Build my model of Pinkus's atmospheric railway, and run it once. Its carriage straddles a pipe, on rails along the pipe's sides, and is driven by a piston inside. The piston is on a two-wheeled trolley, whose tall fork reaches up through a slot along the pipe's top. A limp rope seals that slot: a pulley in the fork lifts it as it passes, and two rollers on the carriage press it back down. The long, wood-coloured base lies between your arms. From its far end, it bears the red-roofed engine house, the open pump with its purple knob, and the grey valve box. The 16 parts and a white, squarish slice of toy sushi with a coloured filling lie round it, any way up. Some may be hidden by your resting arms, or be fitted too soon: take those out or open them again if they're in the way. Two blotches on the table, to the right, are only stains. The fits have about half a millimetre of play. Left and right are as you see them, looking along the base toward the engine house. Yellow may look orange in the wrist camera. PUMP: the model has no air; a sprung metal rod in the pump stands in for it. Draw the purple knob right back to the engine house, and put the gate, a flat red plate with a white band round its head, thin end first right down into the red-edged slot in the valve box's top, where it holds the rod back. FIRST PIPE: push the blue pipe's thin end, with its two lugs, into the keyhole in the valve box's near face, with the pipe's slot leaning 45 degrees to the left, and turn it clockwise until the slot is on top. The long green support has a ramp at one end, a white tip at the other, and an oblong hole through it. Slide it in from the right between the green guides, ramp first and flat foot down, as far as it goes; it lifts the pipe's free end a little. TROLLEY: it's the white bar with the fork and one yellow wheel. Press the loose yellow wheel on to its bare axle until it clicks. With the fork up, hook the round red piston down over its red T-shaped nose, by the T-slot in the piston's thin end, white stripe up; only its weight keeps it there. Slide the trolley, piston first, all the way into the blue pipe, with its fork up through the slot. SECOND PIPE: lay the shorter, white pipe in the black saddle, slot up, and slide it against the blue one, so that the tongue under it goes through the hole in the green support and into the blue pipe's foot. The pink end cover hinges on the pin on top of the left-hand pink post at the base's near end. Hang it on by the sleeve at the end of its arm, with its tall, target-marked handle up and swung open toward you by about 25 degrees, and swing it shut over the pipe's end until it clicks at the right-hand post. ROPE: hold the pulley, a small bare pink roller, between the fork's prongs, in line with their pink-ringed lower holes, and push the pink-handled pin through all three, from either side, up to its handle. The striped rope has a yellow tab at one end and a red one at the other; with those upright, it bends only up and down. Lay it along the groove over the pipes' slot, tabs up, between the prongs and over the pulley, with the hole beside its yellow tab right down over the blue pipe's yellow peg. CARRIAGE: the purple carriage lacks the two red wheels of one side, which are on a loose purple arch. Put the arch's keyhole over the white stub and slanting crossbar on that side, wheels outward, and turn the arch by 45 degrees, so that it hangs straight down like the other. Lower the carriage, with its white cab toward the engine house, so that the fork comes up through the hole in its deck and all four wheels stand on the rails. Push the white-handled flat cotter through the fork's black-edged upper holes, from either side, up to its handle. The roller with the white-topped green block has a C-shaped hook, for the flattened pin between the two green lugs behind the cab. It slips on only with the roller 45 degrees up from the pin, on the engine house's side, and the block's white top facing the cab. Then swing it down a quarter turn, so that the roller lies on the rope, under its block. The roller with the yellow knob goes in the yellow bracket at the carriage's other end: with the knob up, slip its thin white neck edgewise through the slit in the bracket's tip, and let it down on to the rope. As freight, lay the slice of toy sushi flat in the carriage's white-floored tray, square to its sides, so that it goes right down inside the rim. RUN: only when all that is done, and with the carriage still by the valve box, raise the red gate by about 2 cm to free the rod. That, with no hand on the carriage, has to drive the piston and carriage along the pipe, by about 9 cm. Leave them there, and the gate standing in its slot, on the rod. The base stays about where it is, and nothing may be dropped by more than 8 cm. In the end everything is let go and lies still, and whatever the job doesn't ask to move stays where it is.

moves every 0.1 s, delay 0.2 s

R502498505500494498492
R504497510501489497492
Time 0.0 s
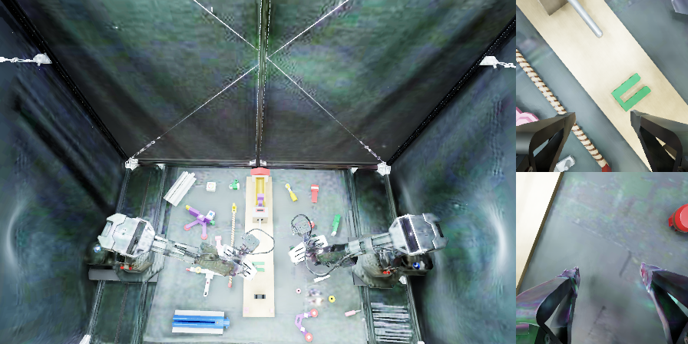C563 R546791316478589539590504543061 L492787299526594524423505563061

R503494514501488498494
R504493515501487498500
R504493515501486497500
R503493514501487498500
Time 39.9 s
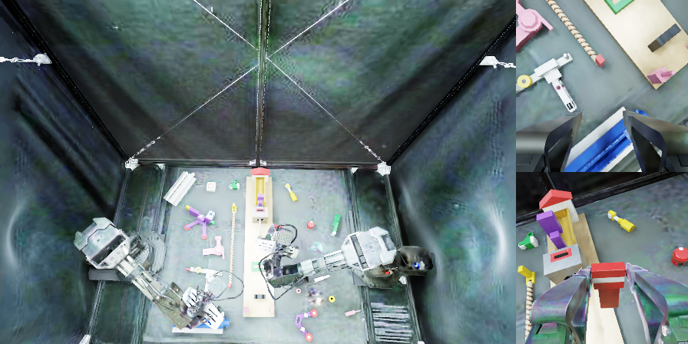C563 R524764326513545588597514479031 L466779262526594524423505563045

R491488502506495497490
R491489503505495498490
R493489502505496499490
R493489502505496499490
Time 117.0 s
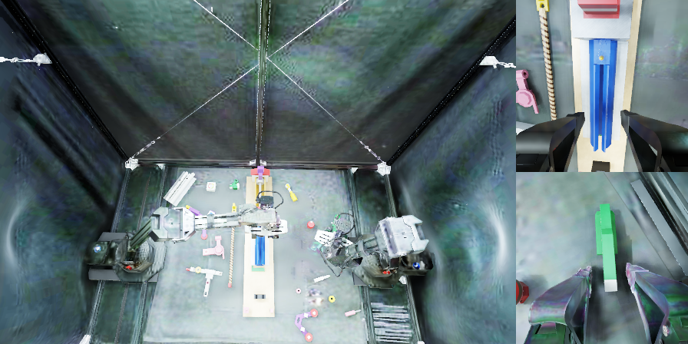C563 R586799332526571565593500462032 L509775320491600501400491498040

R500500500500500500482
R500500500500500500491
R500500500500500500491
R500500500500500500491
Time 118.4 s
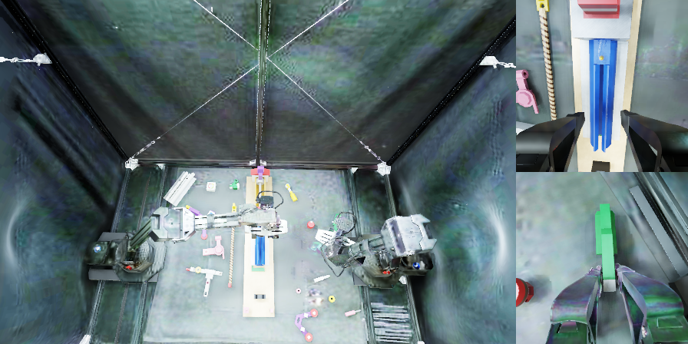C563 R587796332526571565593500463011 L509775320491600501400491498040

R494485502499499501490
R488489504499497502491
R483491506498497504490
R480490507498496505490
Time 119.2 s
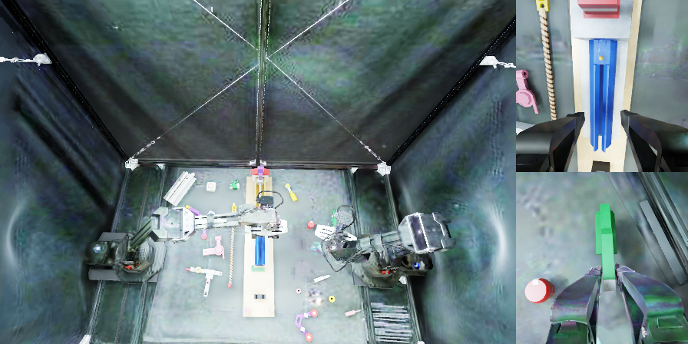C563 R583788335521574564595501468011 L509775320491600501400491498040

R481489506500496505490
R481487507500495505490
R481485507500495505490
R481485508500495506490
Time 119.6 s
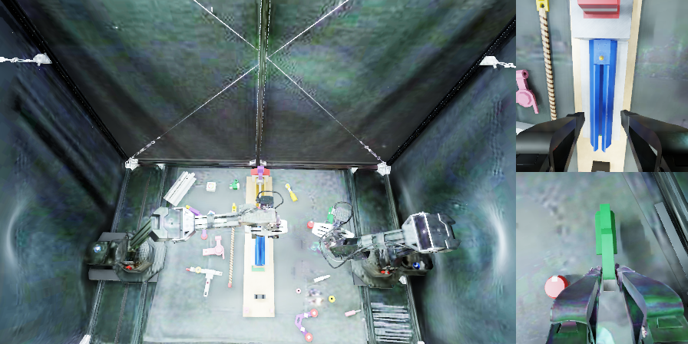C563 R579786336515576563596504472011 L509775320491600501400491498040

R480485507500495506490
R480485507500495506490
R480484508500495505490
R481485507500495505490
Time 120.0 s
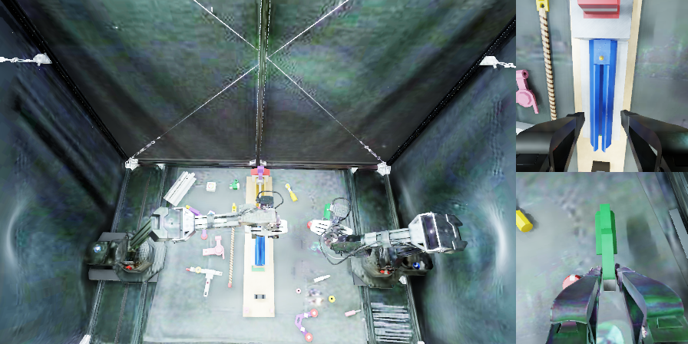C563 R575782338509577563597508477011 L509775320491600501400491498040

R482484507501495505490
R482482506501495505490
R483481507501495505490
R482480507501495506490
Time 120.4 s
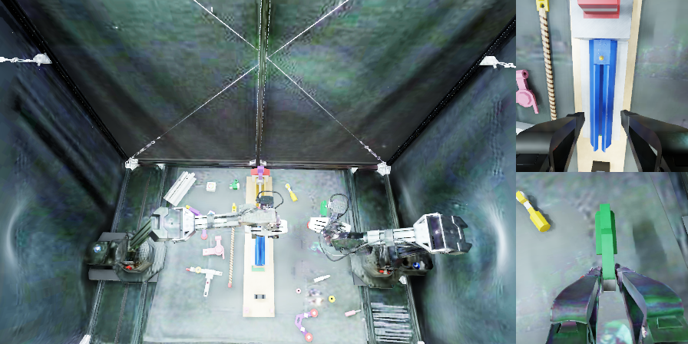C563 R571778340503577563598511483011 L509775320491600501400491498040

R482480506501494506490
R482480506501494505490
R482480506501494505490
R484482506501496505490
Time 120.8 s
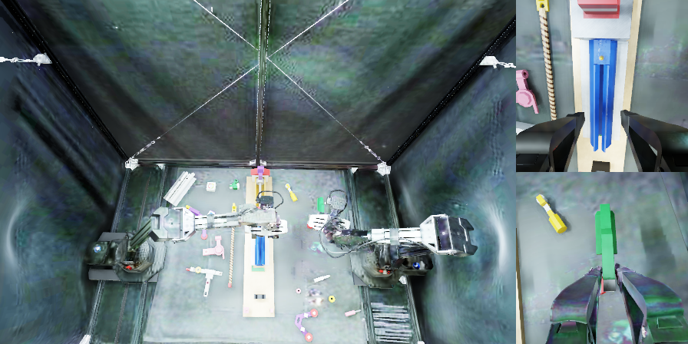C563 R568774342496577563598514489011 L509775320491600501400491498040

R484482504501495505490
R483480503501494506490
R483478503501494506490
R483477502502493506490
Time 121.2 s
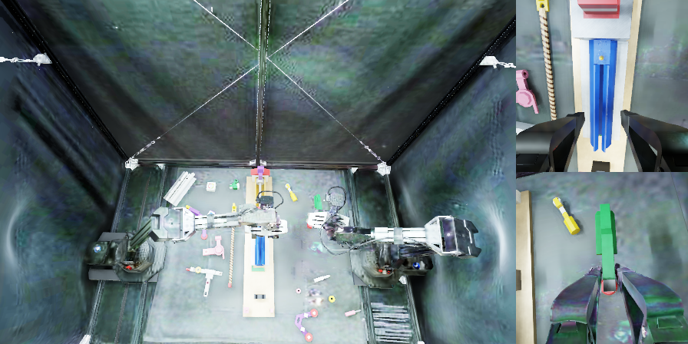C563 R565769343490577563598517495011 L509775320491600501400491498040

R484477502502493506490
R484477502501493506490
R486481502501495505490
R486482500501494505490
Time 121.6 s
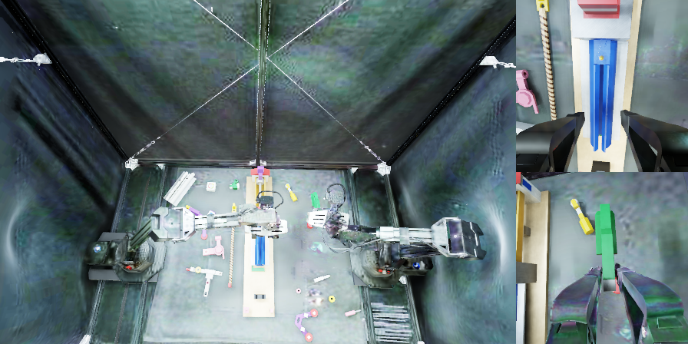C563 R562764343482576563598521503011 L509775320491600501400491498040

R484481496501492505490
R482479494500491505490
R482479493500490505490
R483480494500491506490
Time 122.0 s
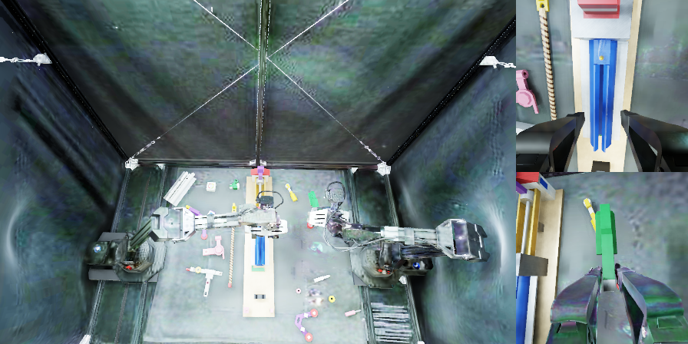C563 R560761342476575561597523509011 L509775320491600501400491498040

R483482491500491506490
R483484488499490505490
R482485485498489505490
R482486485498489505490
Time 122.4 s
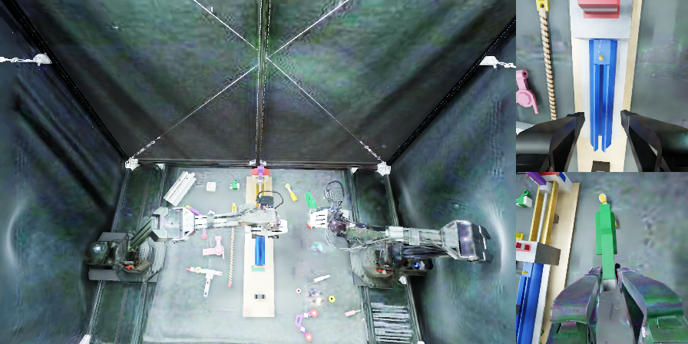C563 R557757340468575557595526518011 L509775320491600501400491498040

R483487488499491504490
R484489487499491504490
R484490485499491504490
R483491483498490504490
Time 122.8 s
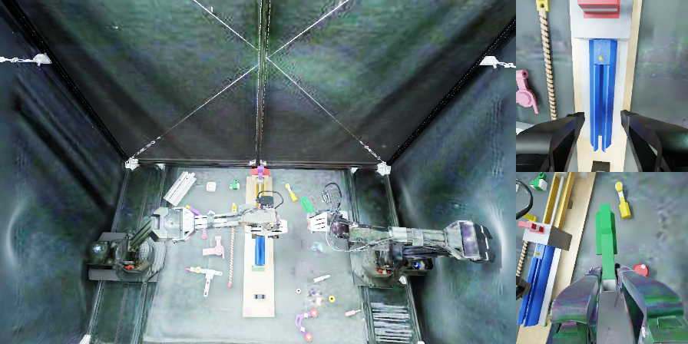C563 R555756335461576552592529527011 L509775320491600501400491498040

R484492482498489503490
R485492483498490503490
R486493482498491503490
R486495482498491503490
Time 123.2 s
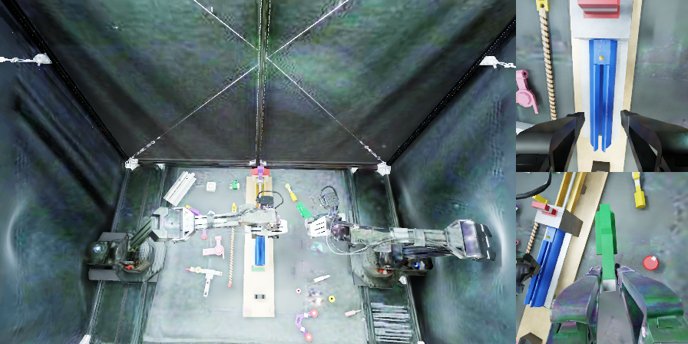C563 R552756330455577545588531536011 L509775320491600501400491498040

R486496482498490503490
R487497482498490503490
R488498482497490502490
R491499486498492502490
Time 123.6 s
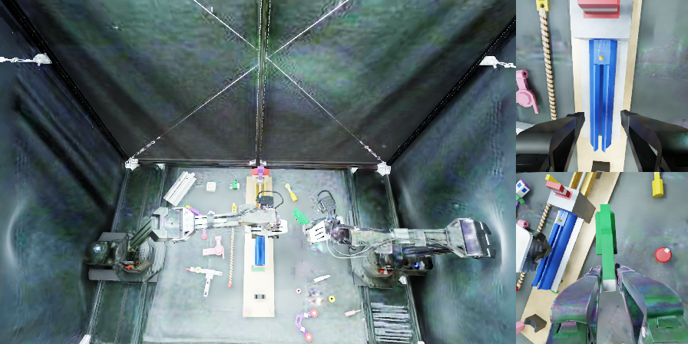C563 R549756325450578538584533543011 L509775320491600501400491498040

R491500486498493502490
R491501484498492501490
R491501481498491501490
R491502481498491501490
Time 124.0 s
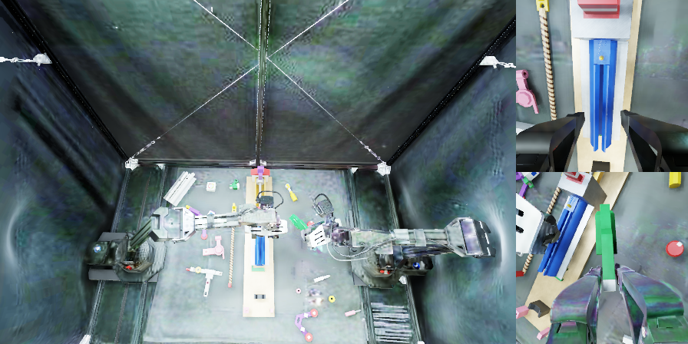C563 R547757320447578532580535549011 L509775320491600501400491498040

R491504482498491501490
R491503484498492501490
R492503484498492501490
R492504483499491501490
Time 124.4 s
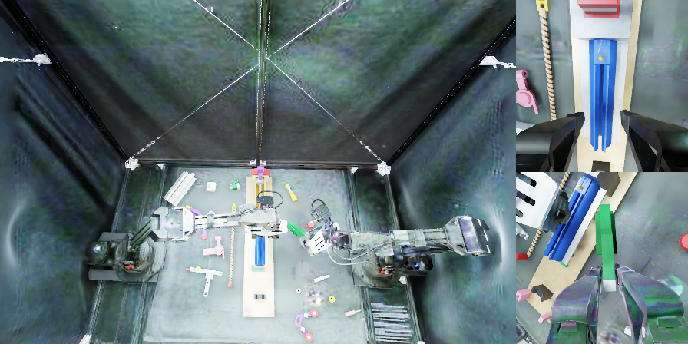C563 R546758315444579525575537555011 L509775320491600501400491498040

R492505482498490501490
R492504482498491501490
R492505482498491501490
R492504483499492501490
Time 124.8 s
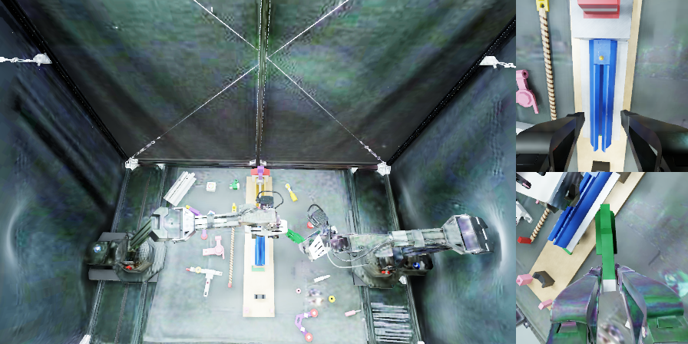C563 R545761310442580518570538561011 L509775320491600501400491498040

R492504483499492501490
R493505483499491501491
R493506483499491501491
R493507482498491502491
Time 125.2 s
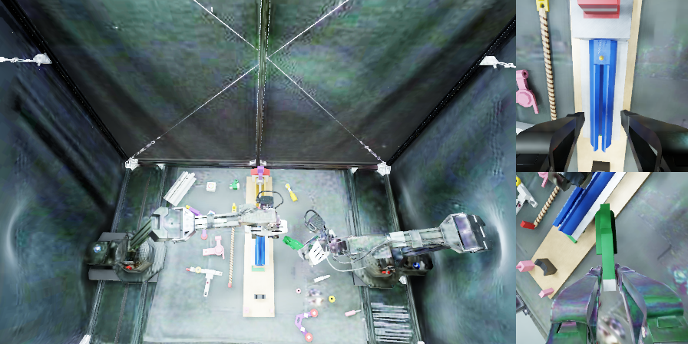C563 R544763305441580511565538566011 L509775320491600501400491498040

R493506482498491502491
R493505484499492502491
R493506484500492501491
R493506484500491502491
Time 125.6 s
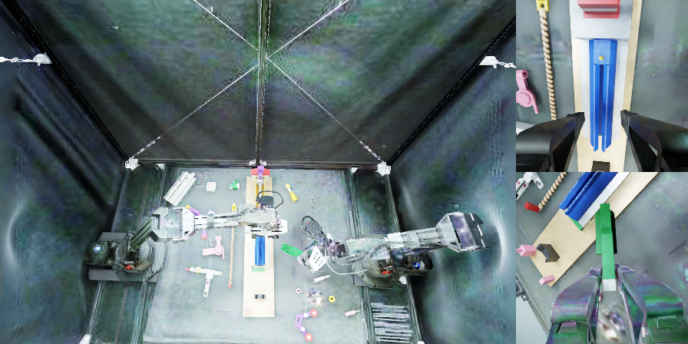C563 R543766300440580504558540571011 L509775320491600501400491498040

R494508484500490502491
R494508484500491502491
R494508484500491502491
R494505486500492502491
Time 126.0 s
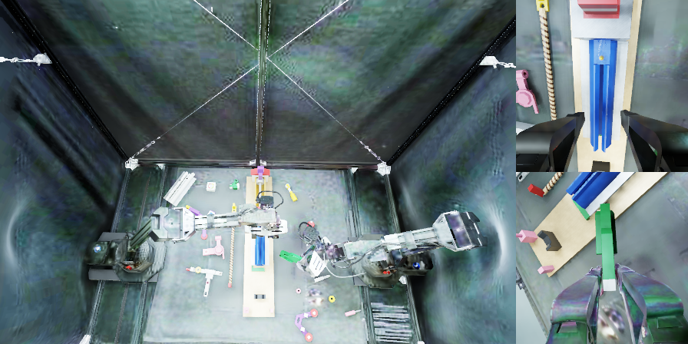C563 R543770296440580499551539576011 L509775320491600501400491498040

R494506488500492503490
R493509488501492504490
R493511487502491504490
R494511486503490504490
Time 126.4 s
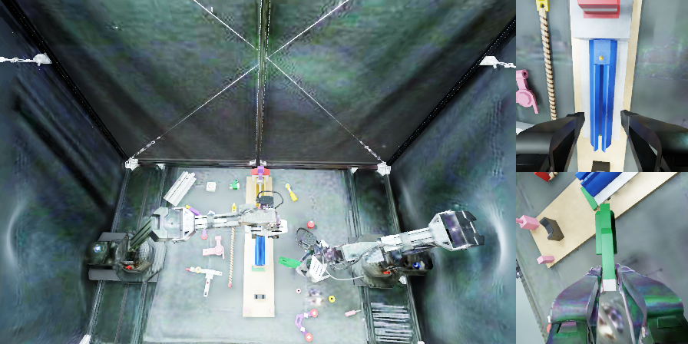C563 R542773292439579494544539581011 L509775320491600501400491498040

R495509489502491503490
R494509492504491504490
R493511494505492504490
R493513494506491505490
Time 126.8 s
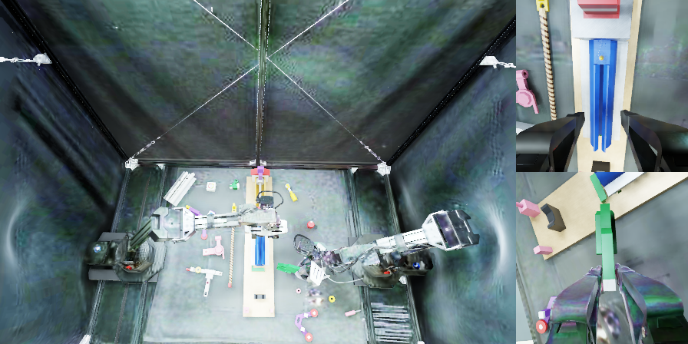C563 R542778289438578491534537587011 L509775320491600501400491498040

R493511494506491505490
R494510497507491506490
R494510499508492506490
R494510501508494506490
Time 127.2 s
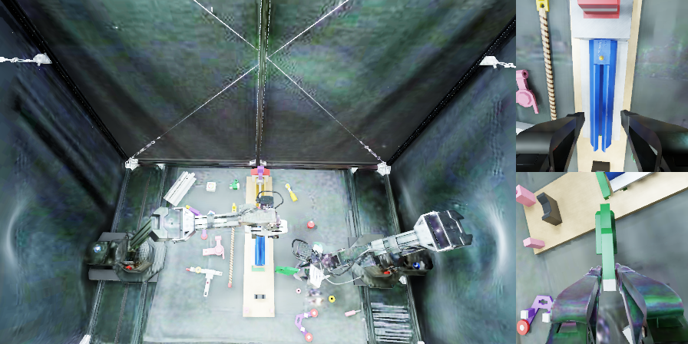C563 R541783288437577489523532592011 L509775320491600501400491498040

R494509503507498505490
R494507504505500504491
R495506504505499504491
R495505505505498504491
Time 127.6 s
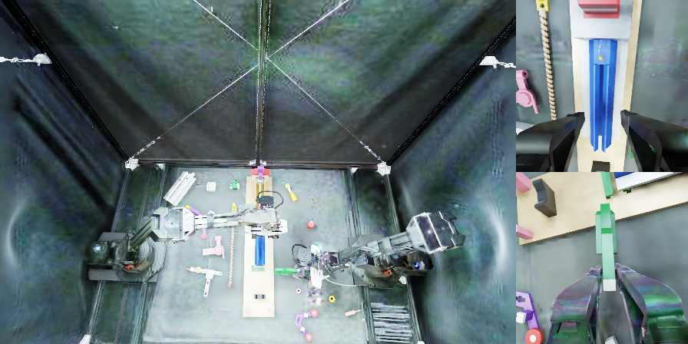C563 R540788289434575491512522597010 L509775320491600501400491498040

R495504504506497504491
R495503504506497503491
R495502504505497503491
R496502503503498503491
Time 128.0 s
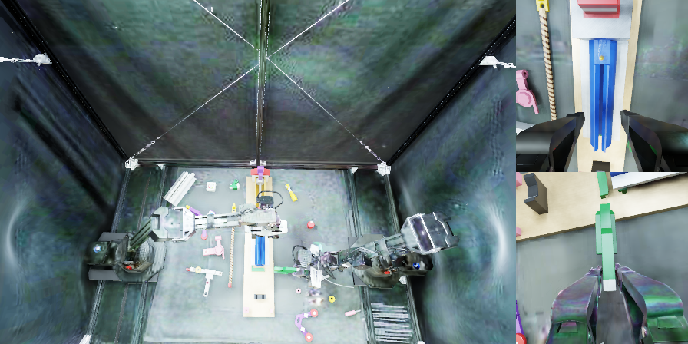C563 R540790291433574494509516598010 L509775320491600501400491498040

R496501503504498503491
R496501504504499503491
R496501504504499503491
R496501504504499502491
